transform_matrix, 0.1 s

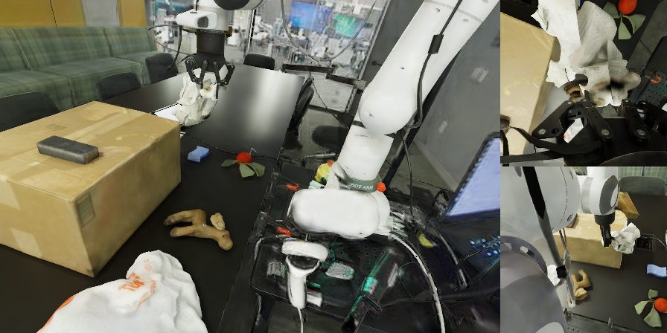R 462 -12 411, -2 -2 -100, -91 -40 3, 40. Camera 162 653 629, 18 -83 -53, -95 -29 14
matrix: 0.403 -0.915 -0.017 0.462 -0.915 -0.403 -0.023 -0.012 0.014 0.025 -1.000 0.411; gripper: 0.040

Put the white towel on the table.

matrix: 0.434 -0.901 0.002 0.432 -0.901 -0.434 -0.001 -0.024 0.002 -0.002 -1.000 0.385; gripper: 0.001
